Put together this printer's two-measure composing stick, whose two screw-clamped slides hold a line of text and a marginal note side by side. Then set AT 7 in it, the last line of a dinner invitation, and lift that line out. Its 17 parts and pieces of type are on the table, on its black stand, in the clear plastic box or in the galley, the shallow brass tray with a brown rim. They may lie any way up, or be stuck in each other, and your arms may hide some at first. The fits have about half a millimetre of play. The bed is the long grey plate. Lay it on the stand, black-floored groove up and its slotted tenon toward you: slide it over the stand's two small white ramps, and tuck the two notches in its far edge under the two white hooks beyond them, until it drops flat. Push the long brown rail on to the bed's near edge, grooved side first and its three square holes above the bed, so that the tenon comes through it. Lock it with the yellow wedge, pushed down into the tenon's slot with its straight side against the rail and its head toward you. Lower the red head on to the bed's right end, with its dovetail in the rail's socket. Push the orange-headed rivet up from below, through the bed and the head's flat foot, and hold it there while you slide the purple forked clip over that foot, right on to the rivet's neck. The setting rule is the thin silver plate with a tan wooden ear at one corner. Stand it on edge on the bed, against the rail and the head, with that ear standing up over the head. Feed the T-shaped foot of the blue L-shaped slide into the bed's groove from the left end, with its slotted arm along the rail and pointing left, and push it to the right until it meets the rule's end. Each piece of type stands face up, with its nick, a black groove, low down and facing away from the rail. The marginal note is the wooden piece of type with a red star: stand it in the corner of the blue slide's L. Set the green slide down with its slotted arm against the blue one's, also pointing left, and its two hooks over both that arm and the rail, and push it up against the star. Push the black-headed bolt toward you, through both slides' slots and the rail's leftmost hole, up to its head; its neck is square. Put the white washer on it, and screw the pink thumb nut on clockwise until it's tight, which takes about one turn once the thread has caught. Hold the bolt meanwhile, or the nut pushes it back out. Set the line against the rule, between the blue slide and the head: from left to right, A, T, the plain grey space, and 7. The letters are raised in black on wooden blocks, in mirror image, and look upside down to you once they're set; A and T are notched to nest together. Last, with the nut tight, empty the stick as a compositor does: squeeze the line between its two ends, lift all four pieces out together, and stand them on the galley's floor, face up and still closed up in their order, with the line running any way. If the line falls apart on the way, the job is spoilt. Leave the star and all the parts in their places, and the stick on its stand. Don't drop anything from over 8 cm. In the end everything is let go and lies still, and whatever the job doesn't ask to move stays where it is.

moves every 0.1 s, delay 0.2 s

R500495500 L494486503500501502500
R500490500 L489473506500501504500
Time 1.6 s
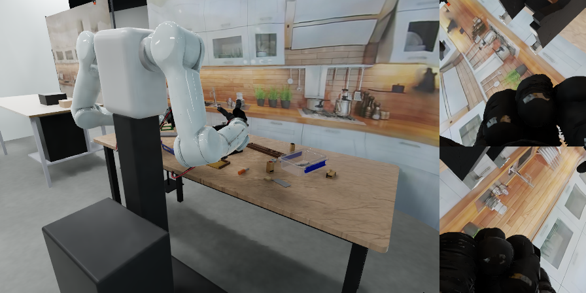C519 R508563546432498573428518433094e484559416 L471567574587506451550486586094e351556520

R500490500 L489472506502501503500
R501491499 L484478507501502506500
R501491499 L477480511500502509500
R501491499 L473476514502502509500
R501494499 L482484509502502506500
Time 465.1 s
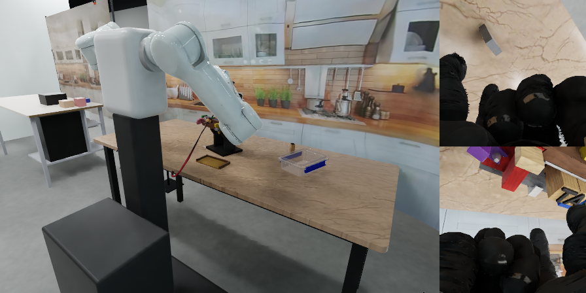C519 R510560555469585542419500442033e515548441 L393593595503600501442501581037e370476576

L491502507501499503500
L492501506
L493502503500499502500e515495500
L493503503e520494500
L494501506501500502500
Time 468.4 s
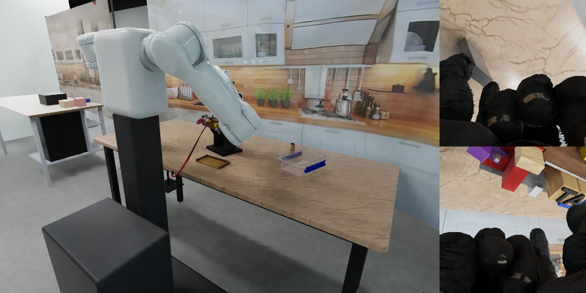C519 R510560555469585542419500442033e515548441 L386609598497600501442498582025e387484578

hold
hold
hold
L500500500500500500480
L500500500500500500480
L500500500500500500481
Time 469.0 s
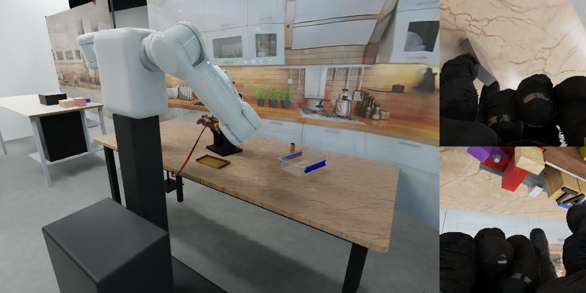C519 R510560555469585542419500442033e515548441 L386609598497600501442498582023e387483578

L500500500500500500481
L500500500500500500481
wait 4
L500491500
L500482500
L501478501
L501478501
L500487501
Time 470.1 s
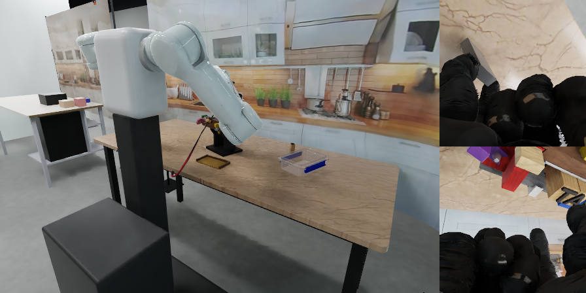C519 R510560555469585542419500442033e515548441 L386603597497600501442498582023e385480578

L500495501
hold
hold
hold
R505498498501500506500 L499485500500503496490
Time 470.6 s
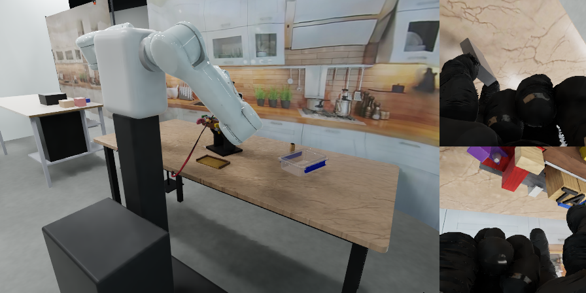C519 R510560555469585542419500442033e515548440 L386600598498600501442498582023e382473576

R509497495501500513500 L500470500501506492490
R513496494501501511500 L500469500501505492490
R513497495501501510500 L500469501501506491490
R510498495502501513500 L500465502501508489490
R511498495502501512500 L499467501501506490490
R510498495501501512507 L499465502502507489490
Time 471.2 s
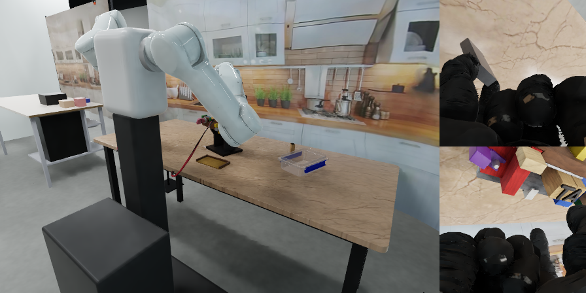C519 R514558552449574544422481441033e514549437 L386584597515599500456506589023e371458568

R510498496501501514507 L500463502502509487490
R508498497501500511500 L497470503502506491490
R509499497501500512509 L497470504502507491490
R508498496502500516509 L500465502501510488490
R509499497501501511500 L497474503502505492490
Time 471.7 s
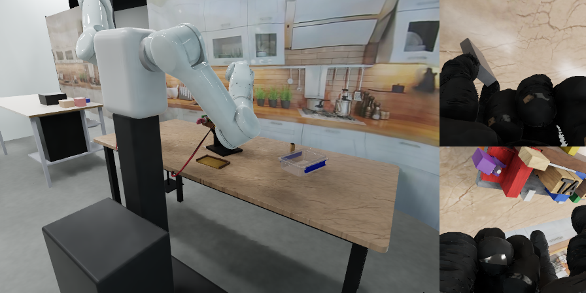C519 R517557550433559545429464440045e512551435 L387569597536593497473514595023e364442554

R508499497501501512509 L502475502503506491490
R507497496502500517508 L511470497501511487490
R508499497501501511500 L503479500501506492490e502489484
R508500497501501511515 L509483501502506492490e500495491
R507498496502500516515 L520482495501510488490
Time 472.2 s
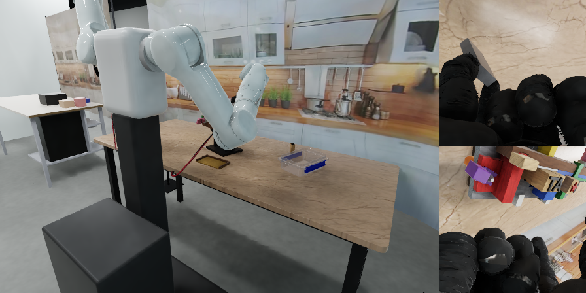C519 R521556548423543547436452440054e510552436 L389557596550586493487515598023e361435544

R512498495502501519506 L525484494502511485490
R512497495502500519500 L528490493502511485490
R513497495502500519500 L529496492501511485490
R513496495502501519500 L530498492501512484490e486519519
R514495494502501518500 L530500492501512484490e487523522
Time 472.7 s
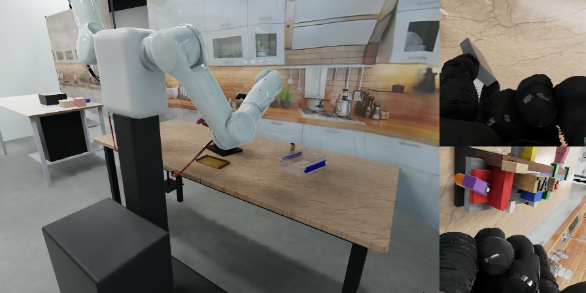C519 R525554545412511546458434437068e509553438 L405551591569570481515512598023e355439545

R516494493502500518500 L529502491500512485490
R511497496501500511500 L529501491500512485490
R505499500501501503500 L529500492501512484490
Re505496494 L529500492501511484490
Re507495493 L529501493500511484490e485539519
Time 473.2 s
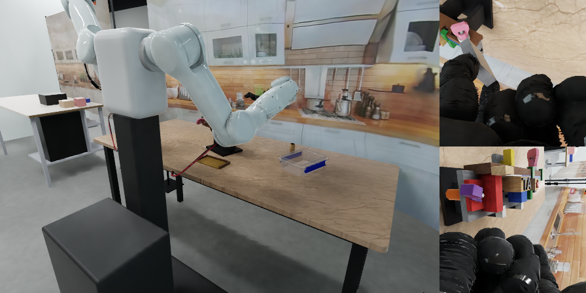C519 R530552543412492547472429435068e510552440 L420551586579549464540503592023e346454554

R500503499 L530500492500512484490e487543517
R499502500 L529502492500512485490
L528501493500511484490
L528500494501511484490
L525500495500509486490
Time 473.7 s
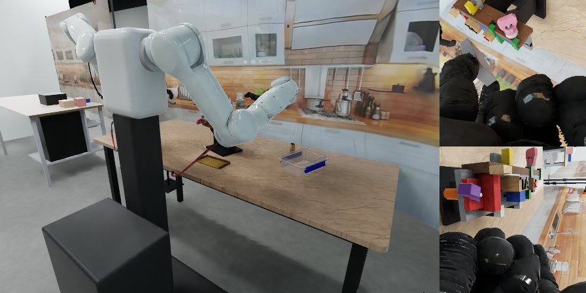C519 R530552543412493547472429435068e511552438 L436551580579528445560489580023e335482556

Re506496495 L516498500500504489490
Re506496495 L517494503500504486490
L527494498506504496490
L534493497511500506490
L532492491513500512490
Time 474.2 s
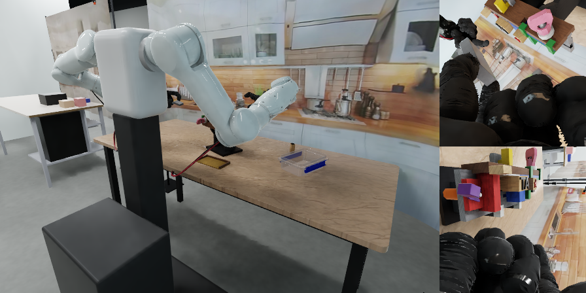C519 R530552543412493547471429436068e512551437 L446553577575520437566480572023e326513547

L530495488513500514490
L531494488514500513490
L532493489514501513490
L533492488513501512490
L534490489513500512490
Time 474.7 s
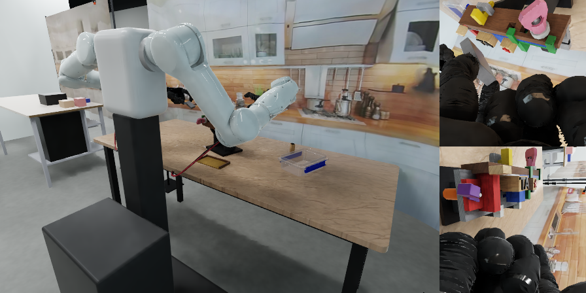C519 R530552543412493547471429435068e512551437 L463553572563557448572482568023e334521551

L536491488513500512490
L537490487513501511490e545531516
Re504497497 L538490486512501512490e553527518
Re504497497 L539490485512500512490
L540490485513501511490
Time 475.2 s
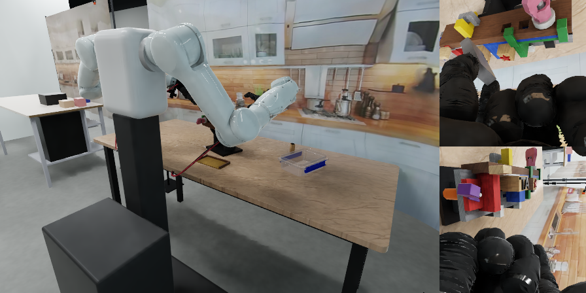C519 R530552543412492547472429435068e512551437 L477553568546581463575487565023e351531558

L540492485512501512490
L527494491507501507490
L527494490507501506490
L530499492510499511490
L527496488508501508490
